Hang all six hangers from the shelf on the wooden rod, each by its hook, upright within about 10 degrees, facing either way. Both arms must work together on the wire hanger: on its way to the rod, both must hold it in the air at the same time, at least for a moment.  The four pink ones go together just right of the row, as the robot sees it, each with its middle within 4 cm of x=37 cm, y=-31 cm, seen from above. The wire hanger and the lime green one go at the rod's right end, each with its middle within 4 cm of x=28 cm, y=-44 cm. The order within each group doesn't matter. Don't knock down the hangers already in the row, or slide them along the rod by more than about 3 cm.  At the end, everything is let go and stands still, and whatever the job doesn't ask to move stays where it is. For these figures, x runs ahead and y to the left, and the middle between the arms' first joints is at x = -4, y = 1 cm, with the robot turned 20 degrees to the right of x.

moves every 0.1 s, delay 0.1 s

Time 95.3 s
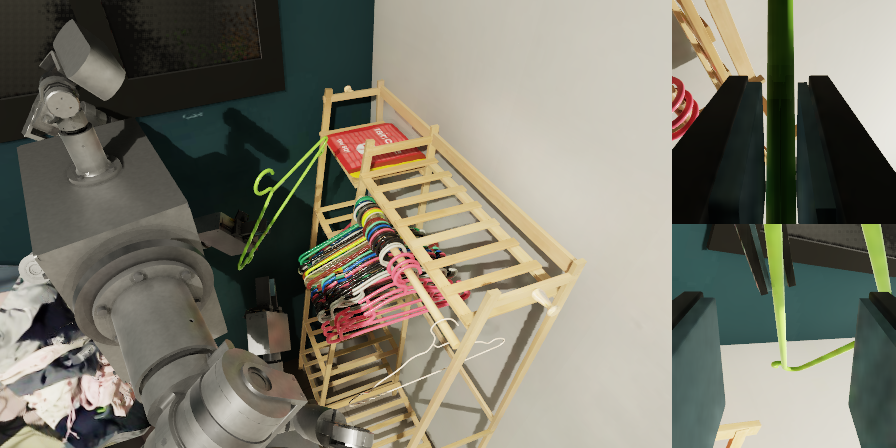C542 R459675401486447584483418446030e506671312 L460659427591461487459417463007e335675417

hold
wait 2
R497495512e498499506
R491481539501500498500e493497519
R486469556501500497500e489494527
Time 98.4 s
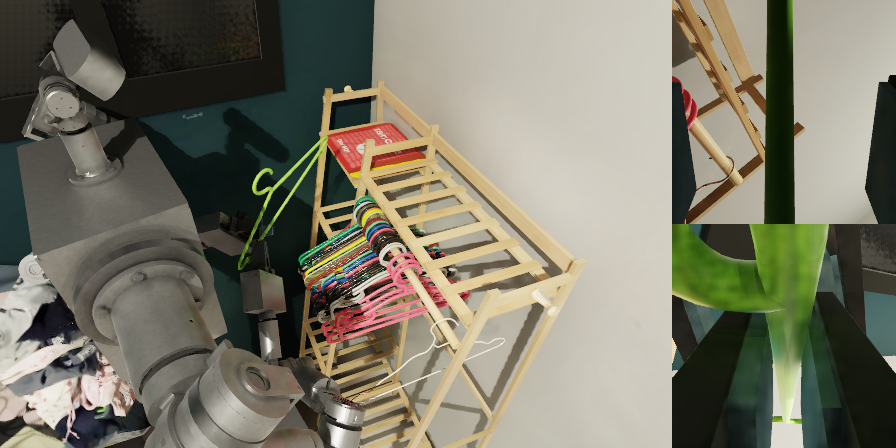C542 R455665420484448584480419445006e502670319 L460659426591461487459417463041e335675417

R515541447495508506495e495519457
R515555419492510508495e491523436
R513559396489513509495e486520421
R507554380487514509495e481512413
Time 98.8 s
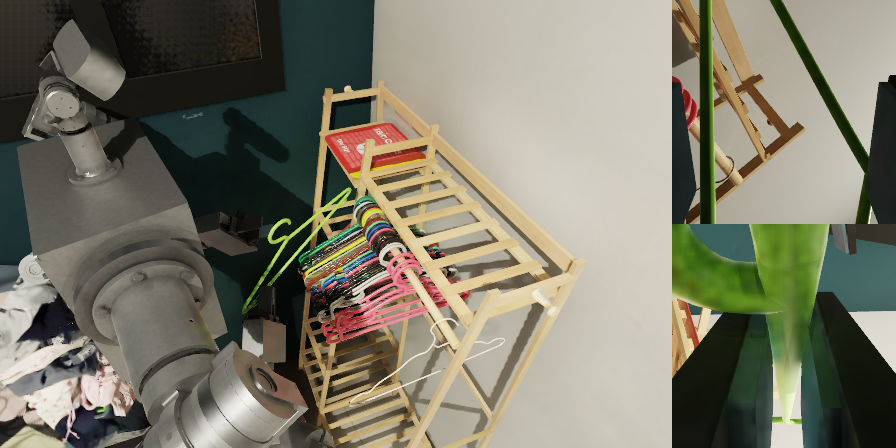C542 R461683393500454589481413454006e499676300 L460659426591461487459417463041e335675417

R501543367485515509495e478501408
R496527365483514508495e478489411
R494511374483512507495e481479419
R496498392484511505495e484475433
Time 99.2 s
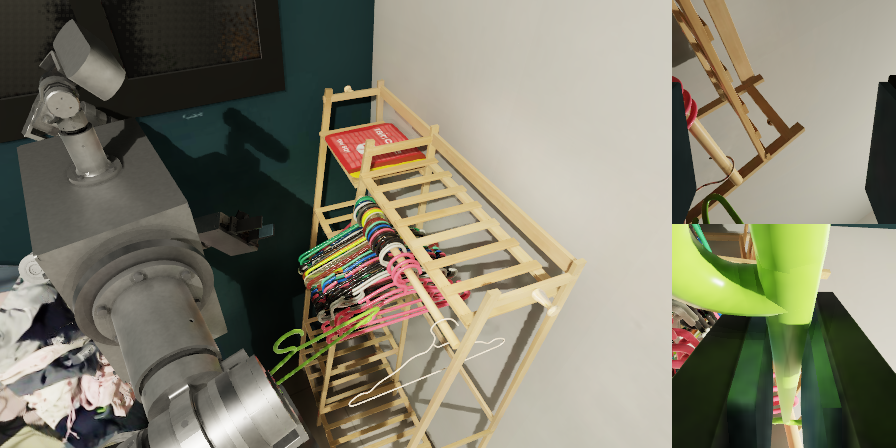C542 R462697338524475594485404478006e491675264 L460659426591461487459417463041e335675417

R497493420487508503495e490476453
R497493453492504502495e494484473
R498498483497501501495e498494490
R500500497
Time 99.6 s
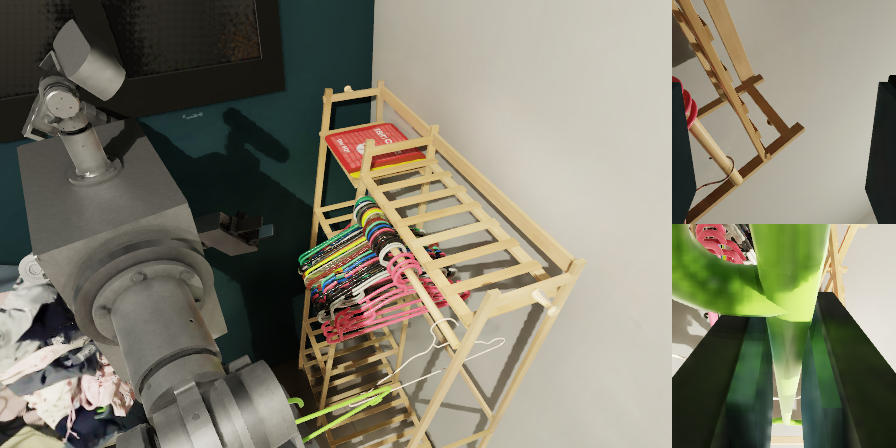C542 R460695309534490593488401494006e487667245 L460659426591461487459417463041e335675417

hold
hold
hold
R505505504e504501503
R520518517500499497495e512505512
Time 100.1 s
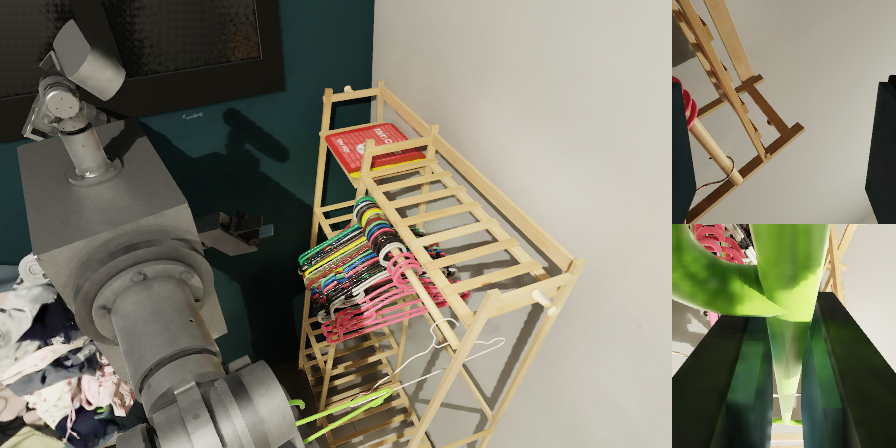C542 R461695309535490593489401494006e489668247 L460659426591461487459417463041e335675417

R541531533501499493495e523508525
R564536548502500491495e531509535
R583531558502501491495e538505541
R599519564504503490495e542501546
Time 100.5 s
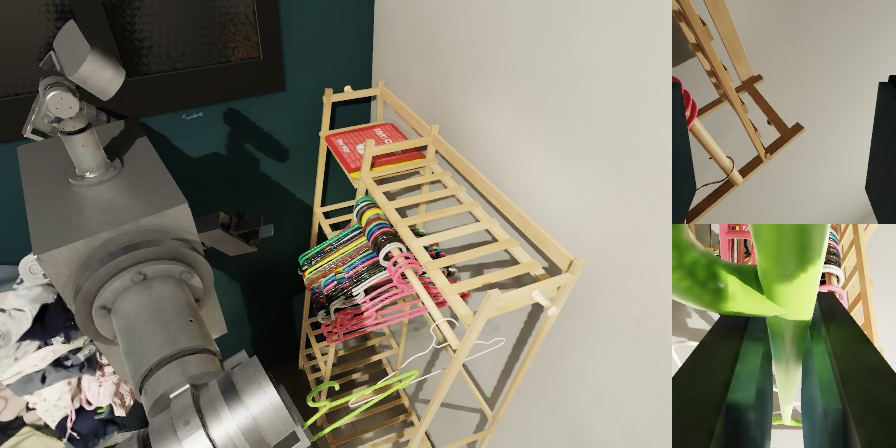C542 R487710328533486593478403493006e499670259 L460659426591461487459417463041e335675417

R604503563506505490495e539496546
R597488555507506491495e534492541
R578481543506505493495e527490532
R547483526504503496495e517493519
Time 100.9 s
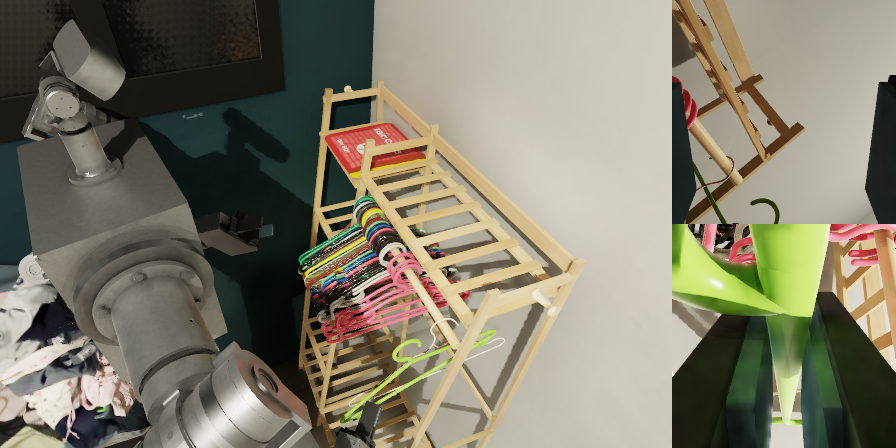C542 R527708351538473588466407487006e513668274 L460659426591461487459417463041e335675417

R518492510502502498495e506497508
R503499502
hold
hold
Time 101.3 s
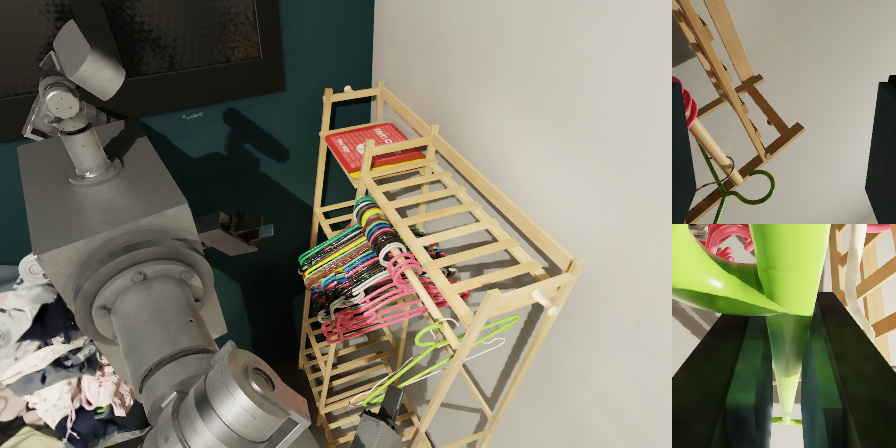C542 R532706353539471587464408486006e516667278 L460659426591461487459417463041e335675417

hold
R505499503
R511498505500499501495
R507498503
R507501503
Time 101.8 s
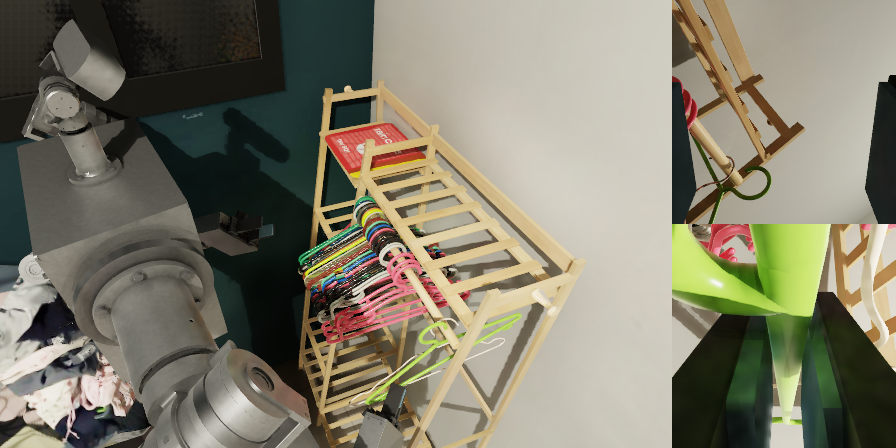C542 R534706355539472588465407486006e517667279 L460659426591461487459417463041e335675417

R511504505
R509503505500500501495
R506502504499500503495
R502501501497500506495
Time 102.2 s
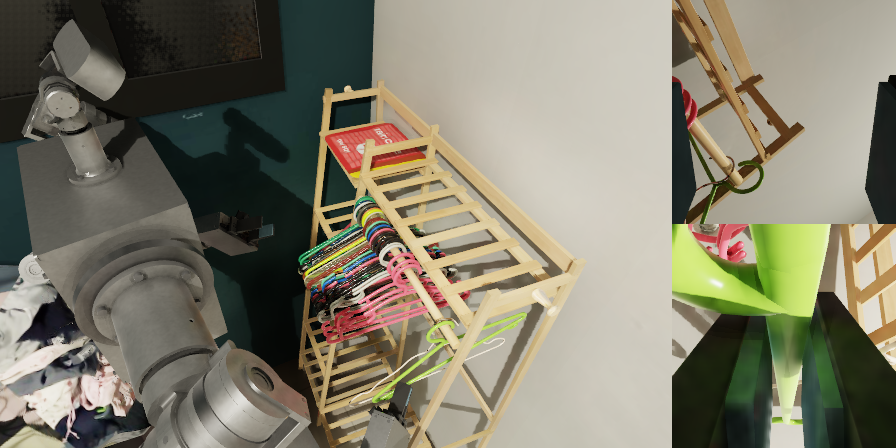C542 R537707356539473588466407486007e517666279 L460659426591461487459417463041e335675417

R499501500497500508495
R494500497497500509495
R489499495496500510495
R492499495497500508495
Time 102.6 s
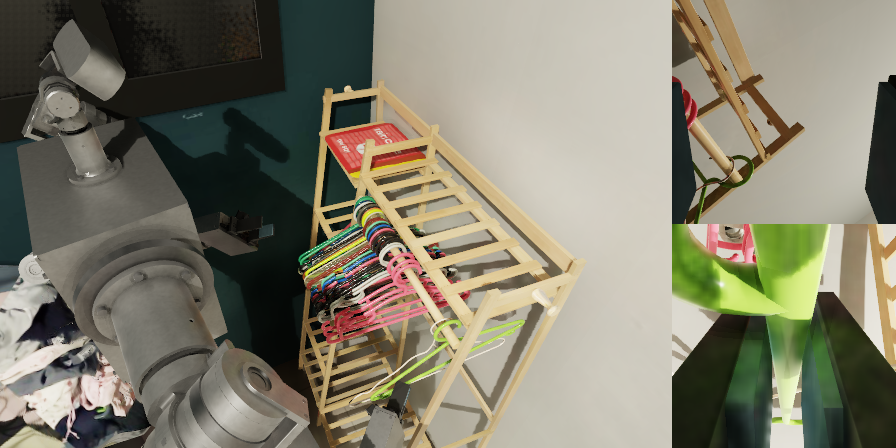C542 R535708356542484589480402492007e521662276 L460659426591461487459417463041e335675417

R493498496497500507495
R490498495496500508495
R490497495497501508495
R490498495497501508495
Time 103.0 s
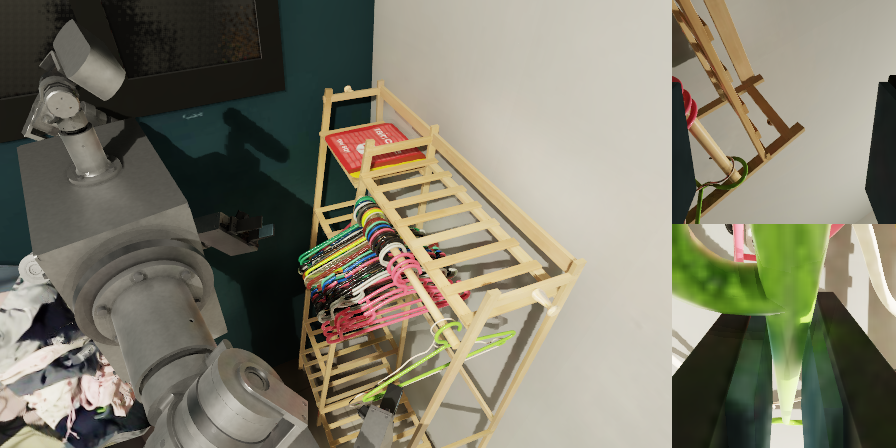C542 R531707354544493590492400496007e524658271 L460659426591461487459417463041e335675417

R489500495497500508495
R494500496498500504525
R499500499499500501525
R500500500500500500516
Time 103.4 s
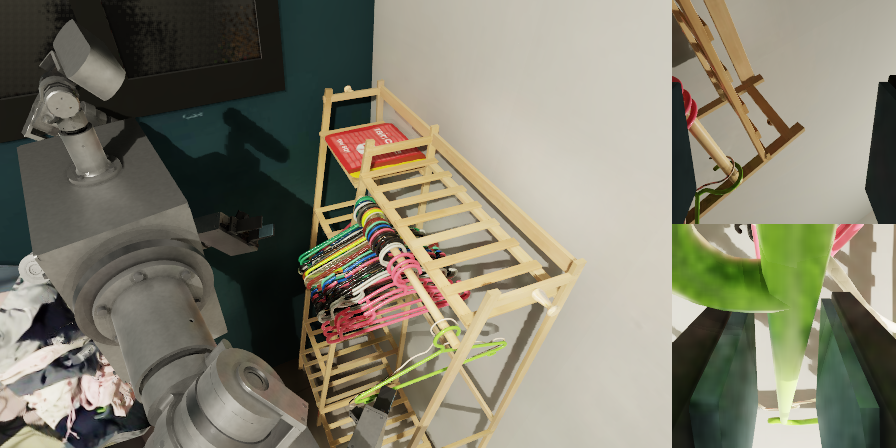C542 R528707353544499590499400499022e525656268 L460659426591461487459417463041e335675417

hold
hold
hold
R498500494
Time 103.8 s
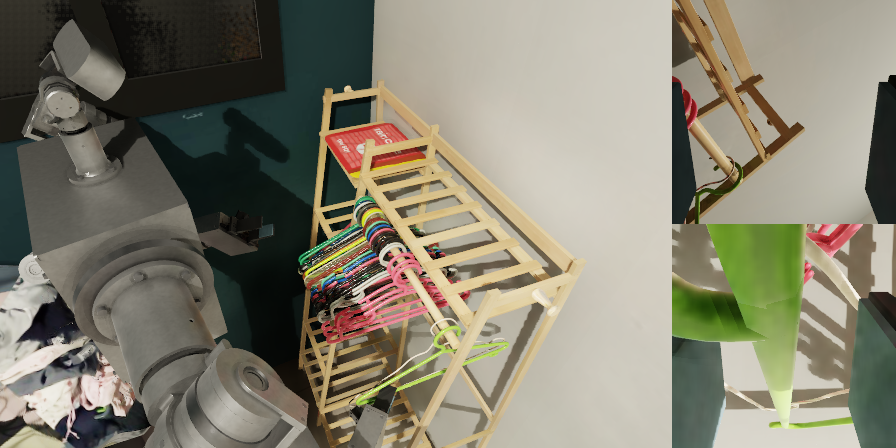C542 R528707353544499590499400499030e525656268 L460659426591461487459417463041e335675417

R495500489
R496500491
R496499491
R495499488
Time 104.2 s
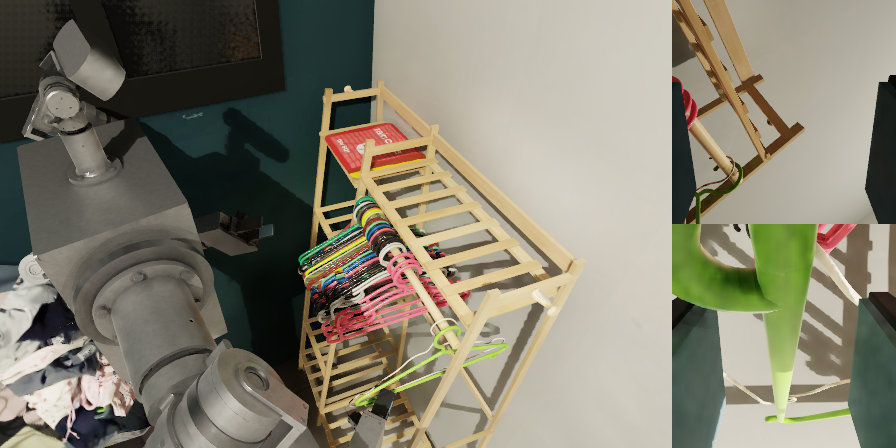C542 R526706349544498590498400499030e524655266 L460659426591461487459417463041e335675417

R496500490
R489490489
R481480485
R476475482
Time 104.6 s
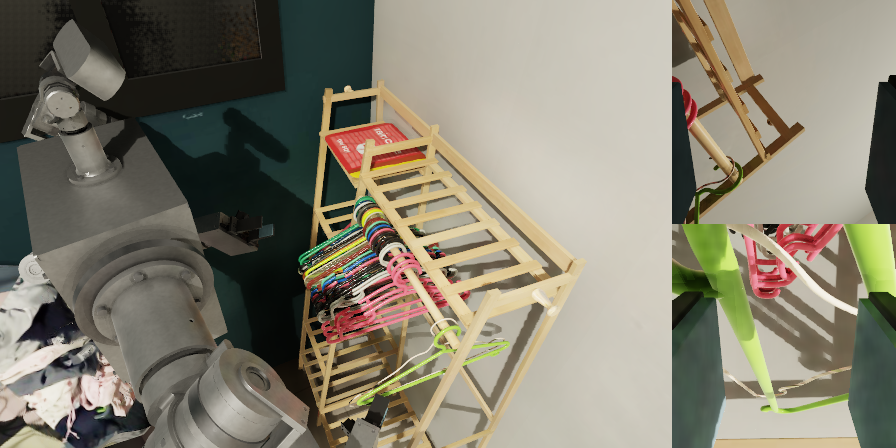C542 R522703345544498590498400499030e523654262 L460659426591461487459417463041e335675417

R472472482
R474474484
R476477487
R487488494
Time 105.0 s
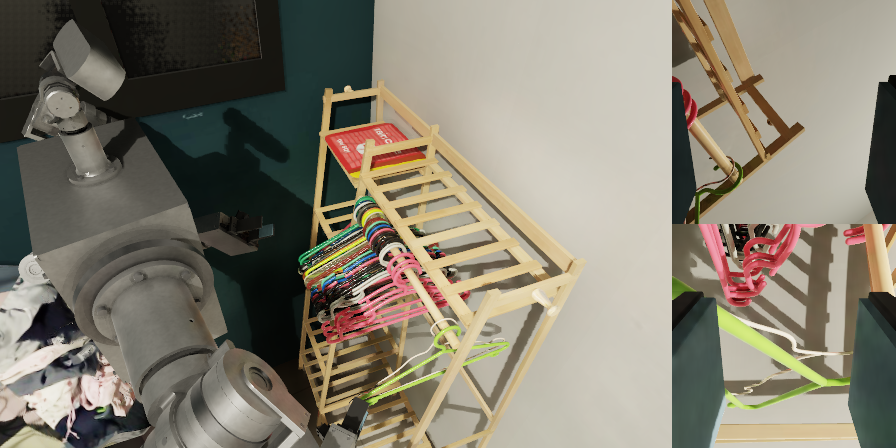C542 R511692338544498590498400499030e522651255 L460659426591461487459417463041e335675417

R497498498
hold
hold
L502501502500499501500e500500499
L505505508500497503500e501501502
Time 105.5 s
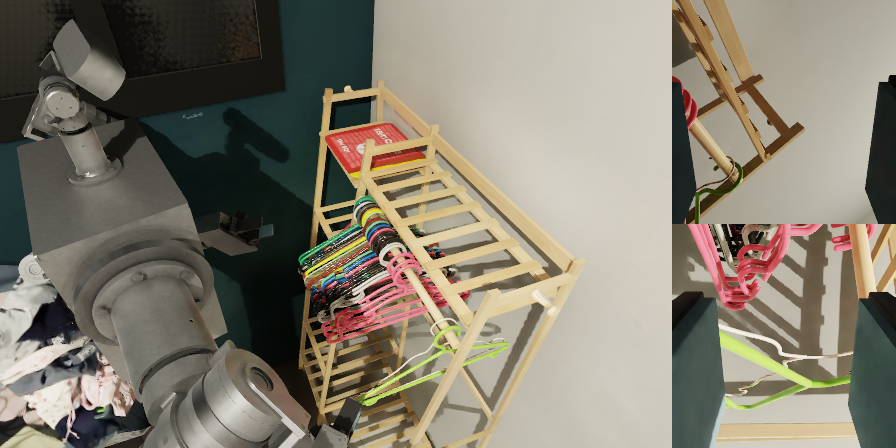C542 R508690337544499590499400499030e521651253 L460659426591461487459417463041e335675417

L509509516501495504500e503504507
L513513523503494506500e506507511
L517518530504493508500e508508514
L519521536504492509500e509509517
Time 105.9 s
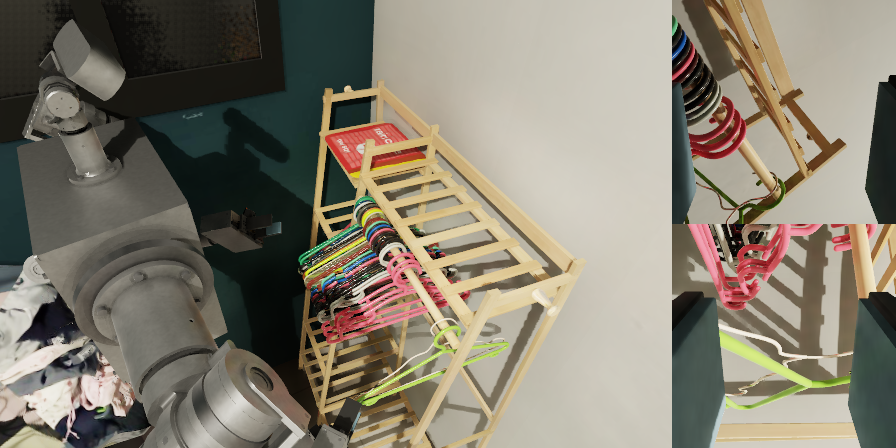C542 R508690337544499590499400499030e521651253 L465664435595469494469415458041e337677420

L520524539504491511500e510510519
L519527541505491513500e511510521
L518528543505491514500e512510523
L517529543505492515500e513509525
